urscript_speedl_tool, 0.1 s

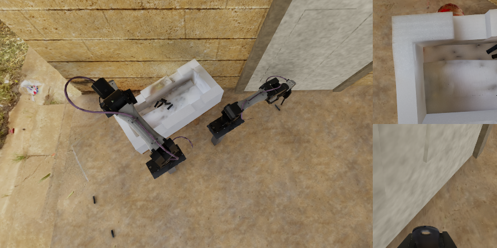R 774 1310 734, 82 30 49, 55 -16 -82, 11. L -304 826 384, -24 88 41, 85 -1 52, 90. Camera 1585, 0 95 32, 100 0 0

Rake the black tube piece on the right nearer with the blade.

speedl(in_tool([0.006, 0.003, 0.000, 0.00, 0.00, 0.00]), a=5) # right
rq_move(255) # right
speedl(in_tool([0.000, 0.000, 0.000, 0.00, 0.00, 0.00]), a=5) # left
rq_move(0) # left
